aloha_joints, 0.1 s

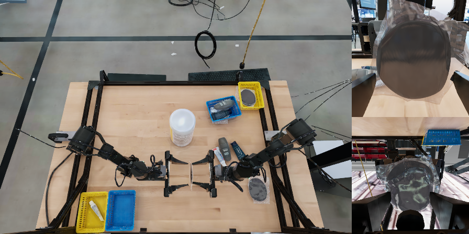R joints 32 106 30 76 33 1, -143 -51 149, 1 100 0, -100 1 0, 66. L joints -24 121 44 77 -23 0, -142 -22 126, -1 -100 0, -100 1 0, 80. Camera -280 15 1011, 41 0 -91, -1 -100 0
[-0.411, 2.105, 0.772, 1.341, -0.401, 0.007, 1.00, 0.556, 1.858, 0.518, 1.330, 0.571, 0.023, 0.83]

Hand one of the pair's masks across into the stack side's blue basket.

[-0.400, 2.136, 0.818, 1.335, -0.394, 0.006, 1.00, 0.556, 1.858, 0.518, 1.330, 0.571, 0.023, 0.32]
